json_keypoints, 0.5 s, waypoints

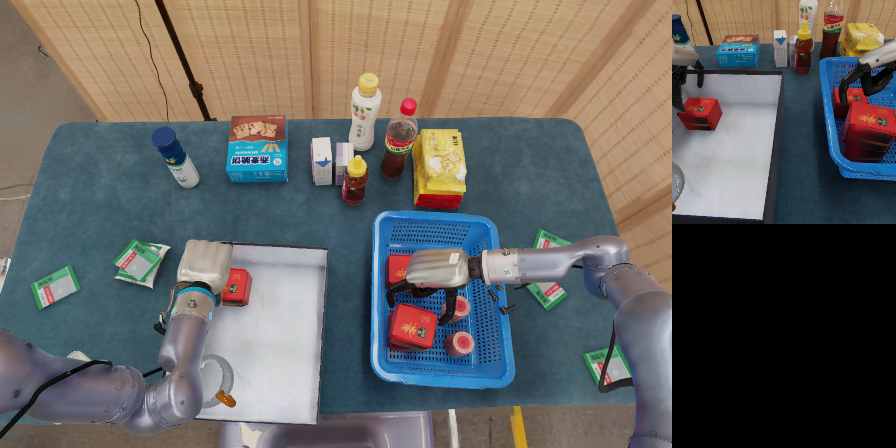R 332 -206 110, -71 34 -62, 45 89 -3, 86, tips -24 75 131, -35 146 135, -34 80 85, -48 80 71, -62 79 58. L 442 159 92, -1 2 -100, 98 -20 -1, 78, tips -5 76 134, 8 142 142, 19 78 94, 34 77 79, 51 79 68. Camera 199 -22 831, 41 -7 -91, -12 -99 2
{"right": {"points": [417.1, -246.2, 184.8, 308.3, -252.7, 111.9, 356.3, -158.6, 108.6], "thumb": [-24.5, 74.9, 131.0], "index": [-35.0, 145.5, 135.1], "middle": [-34.5, 80.2, 85.3], "ring": [-48.3, 80.1, 71.0], "little": [-61.5, 79.2, 57.6]}, "left": {"points": [443.1, 156.4, 211.6, 490.2, 148.9, 91.0, 393.8, 168.5, 92.3], "thumb": [-5.4, 76.2, 134.2], "index": [7.5, 142.5, 142.3], "middle": [19.2, 78.1, 94.4], "ring": [34.2, 77.2, 78.9], "little": [50.9, 78.9, 68.4]}}

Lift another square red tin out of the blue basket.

{"right": {"points": [416.8, -246.6, 179.6, 306.8, -255.6, 106.6, 357.3, -156.4, 103.3], "thumb": [-24.2, 75.7, 130.4], "index": [-35.1, 145.4, 135.1]}, "left": {"points": [442.2, 154.8, 239.4, 492.1, 146.0, 118.8, 390.0, 167.2, 120.0], "thumb": [-5.5, 77.1, 133.5], "index": [7.5, 142.4, 142.3]}}
